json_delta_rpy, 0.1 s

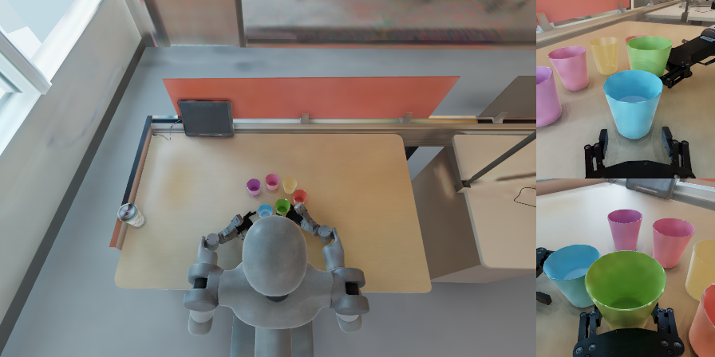R 429 -39 50, 58 76 -29, 80 -61 0, 61. L 382 90 32, 56 -80 -23, -82 -58 0, 70. Camera -105 16 1366, 48 2 -88, 3 -100 0

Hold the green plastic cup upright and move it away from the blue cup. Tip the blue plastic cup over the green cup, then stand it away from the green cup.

{"right": {"grip": 0.28}, "left": {"position": {"x": 3.6, "y": -4.5, "z": -1.7}, "grip": 1.00}}
